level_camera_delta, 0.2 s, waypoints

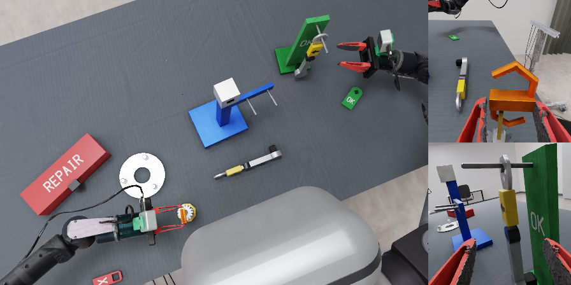R 349 748 418, -99 -13 8, 6 16 98, 51. L -84 765 -13, 97 18 16, 16 -3 -99, 36. Camera 919, 0 97 22, 100 0 0

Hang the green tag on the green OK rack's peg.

R522516494455495480501 L500500501500500500464
